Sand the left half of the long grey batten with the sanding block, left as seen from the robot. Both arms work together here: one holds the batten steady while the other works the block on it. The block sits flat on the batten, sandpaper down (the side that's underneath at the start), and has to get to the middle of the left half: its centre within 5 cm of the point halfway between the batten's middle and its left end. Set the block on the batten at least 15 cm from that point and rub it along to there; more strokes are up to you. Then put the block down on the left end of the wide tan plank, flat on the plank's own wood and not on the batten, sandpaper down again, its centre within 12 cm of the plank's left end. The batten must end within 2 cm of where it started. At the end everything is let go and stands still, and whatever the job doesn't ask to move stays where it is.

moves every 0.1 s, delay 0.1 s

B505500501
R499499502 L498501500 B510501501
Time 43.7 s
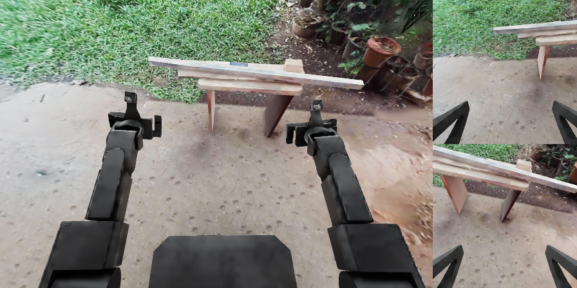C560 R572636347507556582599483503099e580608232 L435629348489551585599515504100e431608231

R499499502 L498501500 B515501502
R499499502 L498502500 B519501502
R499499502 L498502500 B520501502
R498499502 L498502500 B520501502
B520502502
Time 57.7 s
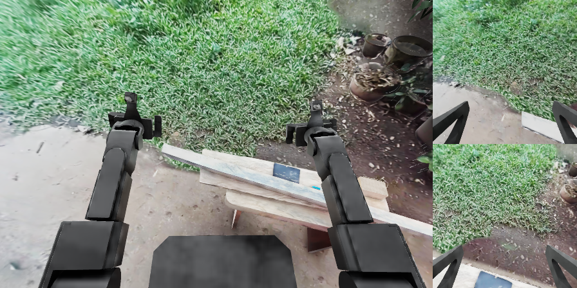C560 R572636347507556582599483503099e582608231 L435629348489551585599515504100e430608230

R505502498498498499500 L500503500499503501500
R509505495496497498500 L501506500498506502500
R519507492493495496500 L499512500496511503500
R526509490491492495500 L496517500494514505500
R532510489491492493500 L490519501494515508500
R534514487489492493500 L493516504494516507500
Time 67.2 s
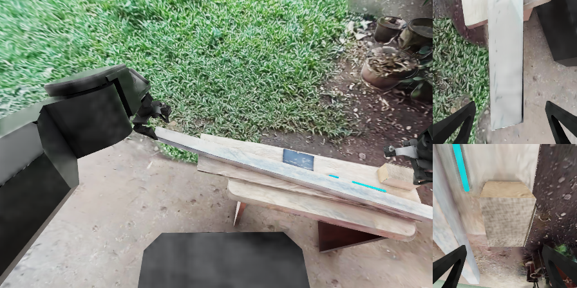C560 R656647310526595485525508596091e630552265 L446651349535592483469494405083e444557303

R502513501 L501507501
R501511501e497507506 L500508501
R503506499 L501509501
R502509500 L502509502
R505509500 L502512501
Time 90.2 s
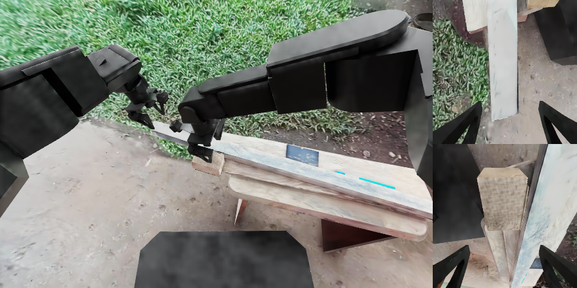C560 R496630317525595484529509595083e548540312 L447636349534592482467494406068e421552299

L500497501
L501498500
hold
hold
hold
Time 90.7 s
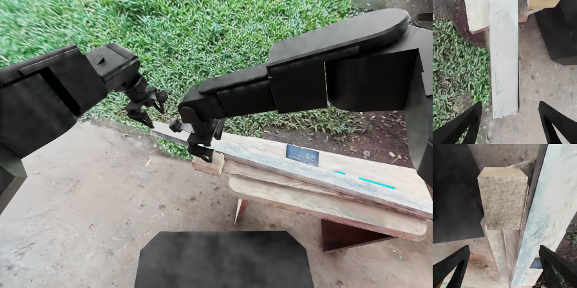C560 R496630317525595484529508595083e548540312 L447636349534592483467494406068e421551299

hold
hold
hold
hold
hold
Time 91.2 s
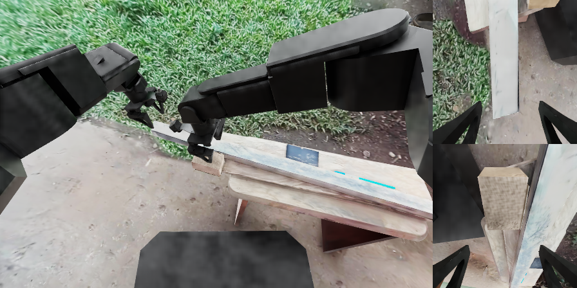C560 R496630317525595484529509595083e548540312 L447635349534592483468494406068e421551299

hold
hold
hold
hold
hold
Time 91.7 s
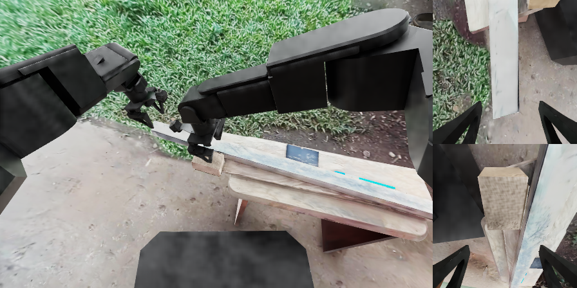C560 R496630317525595484529509595083e548540312 L447635349534592483468494406068e421551299

done
